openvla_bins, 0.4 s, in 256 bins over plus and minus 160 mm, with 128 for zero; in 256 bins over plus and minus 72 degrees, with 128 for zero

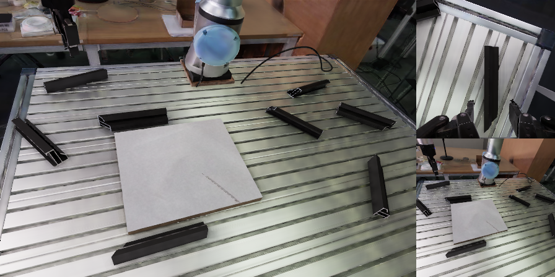R -372 -245 694, -12 69 72, -59 -63 50, 48. Camera 494, 13 -68 -72

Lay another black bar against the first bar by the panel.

119 156 153 128 128 128 140
